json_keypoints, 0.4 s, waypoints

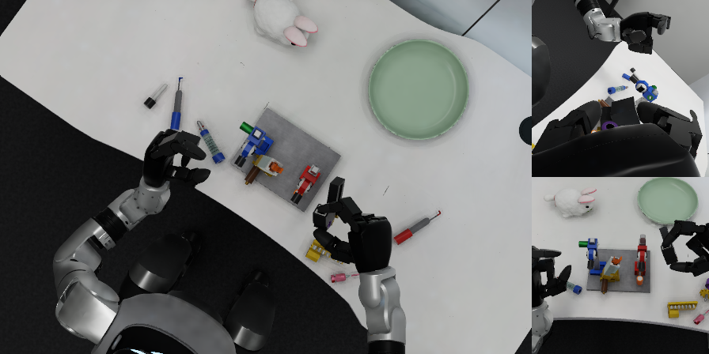R 301 -100 215, -5 88 -47, 75 34 57, 37, tips -11 51 135, -12 97 133, -47 33 64. L 283 119 225, 35 -86 36, 50 50 71, 26, tips 5 65 124, 8 99 131, 44 39 55. Camera 242 -26 1392, 6 4 -100, 50 -87 0
{"right": {"points": [307.2, -206.1, 271.2, 279.9, -110.0, 198.8, 322.9, -90.4, 231.4], "thumb": [-11.0, 50.9, 135.3], "index": [-12.4, 97.4, 132.8], "middle": [-46.7, 32.7, 64.2]}, "left": {"points": [241.0, 222.5, 181.6, 294.8, 130.3, 240.9, 272.0, 107.5, 208.6], "thumb": [5.2, 64.8, 124.2], "index": [7.8, 98.8, 131.2], "middle": [44.0, 38.6, 54.9]}}

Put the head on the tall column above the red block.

{"right": {"points": [294.3, -192.5, 296.2, 296.2, -72.4, 305.2, 313.3, -75.1, 315.1]}, "left": {"points": [241.0, 219.5, 177.5, 292.1, 125.0, 235.1, 270.6, 104.5, 205.0], "thumb": [5.4, 64.1, 124.3], "index": [7.7, 98.6, 131.2]}}
